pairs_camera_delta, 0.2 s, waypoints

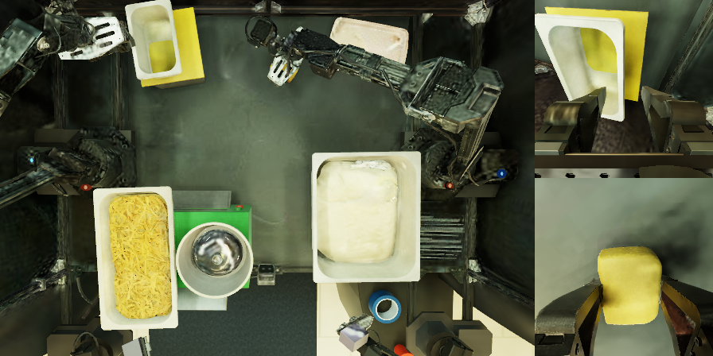R 48 -317 840, -15 -14 98, 55 -84 -3, 45. L -323 -297 659, 19 -37 91, -96 13 25, 42. Camera 871, 0 5 -100

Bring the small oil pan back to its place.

R: position x=+9 y=+0 z=-6 rotation rx=-0.4 ry=+1.4 rz=+0.1 grip=-45 | L: position x=+2 y=-3 z=+8 rotation rx=-0.1 ry=-0.1 rz=+0.0 grip=+1
